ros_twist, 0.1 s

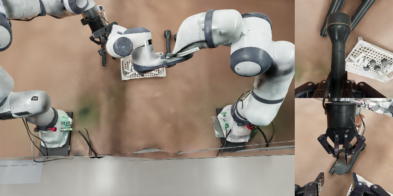R 336 175 272, 54 32 -78, 52 -86 0, 54. L 404 211 177, -45 -26 -85, 50 -86 1, 22. Camera -232 -19 1112, 31 0 -95, -3 -100 -1

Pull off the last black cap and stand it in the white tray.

right_twist: {linear: {x: 0.000, y: 0.000, z: 0.000}, angular: {x: 0.00, y: 0.00, z: 0.00}}
right_gripper: {position: 0.054}
left_twist: {linear: {x: 0.000, y: 0.000, z: 0.000}, angular: {x: 0.00, y: 0.00, z: 0.00}}
left_gripper: {position: 0.000}
